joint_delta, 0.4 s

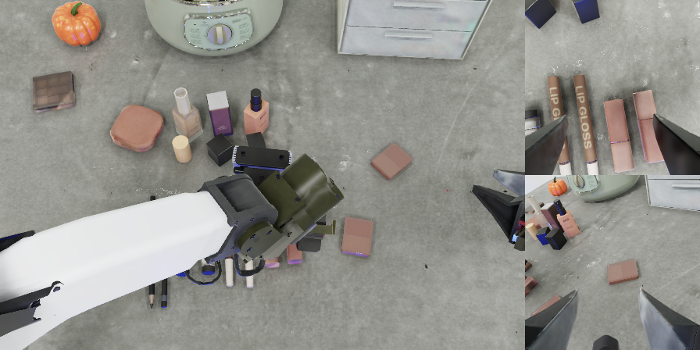R joints -29 82 35 -7 -64 -33, 322 -307 117, 66 65 -38, 58 -76 -29, 47. L joints -55 112 80 -39 -22 -44, 300 -18 61, 45 -4 -89, -12 -99 -2, 68. Camera 21 -10 703, 48 0 -88, -1 -100 0

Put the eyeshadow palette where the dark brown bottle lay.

R500500500500500500501 L586433426529534554510
